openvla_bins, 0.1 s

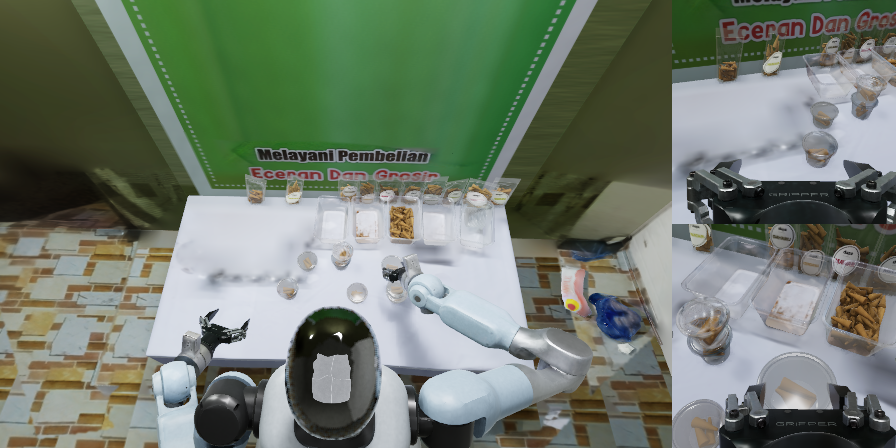R 197 146 1403, -18 -13 97, 95 -28 14, 64. L -311 275 1235, 27 -36 89, 95 25 -18, 104. Camera 1441, -2 -51 -86

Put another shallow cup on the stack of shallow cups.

131 135 123 128 127 128 144 128 128 128 128 128 128 255
